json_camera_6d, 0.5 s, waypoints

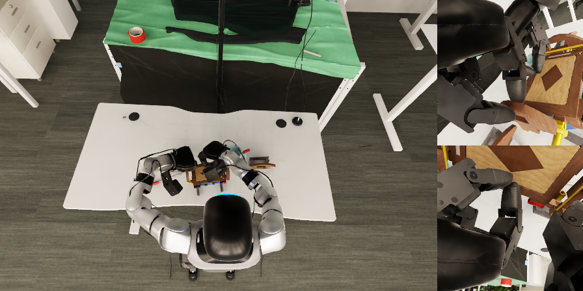R -47 84 1091, -19 57 80, -86 -50 15, 0, tips 5 81 126, 4 88 122, -44 44 62. L -132 95 1053, -7 25 96, -99 13 -11, 9, tips 18 -73 127, 18 -86 129, -33 -36 59. Camera 1129, 2 -50 -87
{"right": {"position": [-0.047, 0.084, 1.091], "rotation": [-0.481, 0.652, -0.586, -0.855, -0.496, 0.150], "gripper": 0.000, "thumb": [0.005, 0.081, 0.126], "index": [0.004, 0.088, 0.122], "middle": [-0.044, 0.044, 0.062]}, "left": {"position": [-0.132, 0.095, 1.053], "rotation": [0.156, 0.958, -0.240, -0.985, 0.133, -0.106], "gripper": 0.009, "thumb": [0.018, -0.073, 0.127], "index": [0.018, -0.086, 0.129], "middle": [-0.033, -0.036, 0.059]}}

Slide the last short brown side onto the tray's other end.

{"right": {"position": [-0.047, 0.091, 1.100], "rotation": [-0.481, 0.653, -0.585, -0.856, -0.494, 0.153], "gripper": 0.000, "thumb": [0.005, 0.081, 0.126], "index": [0.004, 0.088, 0.122], "middle": [-0.044, 0.044, 0.062]}, "left": {"position": [-0.128, 0.095, 1.055], "rotation": [0.166, 0.957, -0.238, -0.984, 0.147, -0.098], "gripper": 0.000, "thumb": [0.018, -0.073, 0.127], "index": [0.018, -0.086, 0.129], "middle": [-0.033, -0.036, 0.059]}}
